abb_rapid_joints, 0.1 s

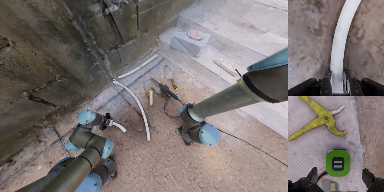R joints 9 -80 88 -99 -90 -95, 220 -887 275, 0 1 -100, -26 97 1, 84. L joints 51 -94 149 -145 -90 -97, 315 267 14, 0 0 -100, -85 53 0, 25. Camera 150 0 753, 37 -13 -92, -34 -94 0
T_ROB_R: MoveAbsJ [9.2,-79.5,87.8,-98.8,-90.1,-95.2], vmax, fine, tool0;
T_ROB_R: g_MoveTo 84.4;
T_ROB_L: MoveAbsJ [50.8,-93.6,148.5,-145.5,-90.1,-96.7], vmax, fine, tool0;
T_ROB_L: g_MoveTo 24.7;

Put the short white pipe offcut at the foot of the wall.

T_ROB_R: g_MoveTo 84.8;
T_ROB_L: g_MoveTo 0.4;
